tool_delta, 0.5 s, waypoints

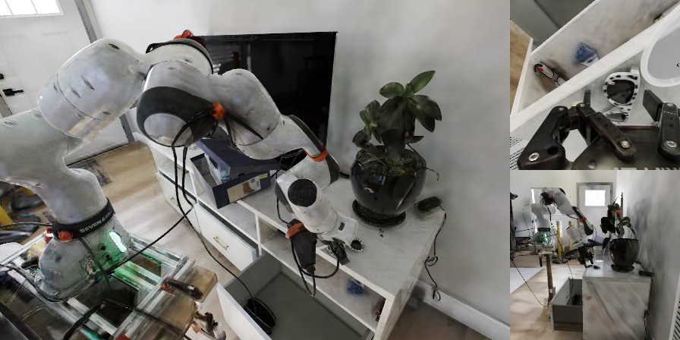R 215 649 545, 39 89 26, -17 -21 96, 69. Camera 1168, -4 52 85, 100 9 0

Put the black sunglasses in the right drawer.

R502500498499500500495
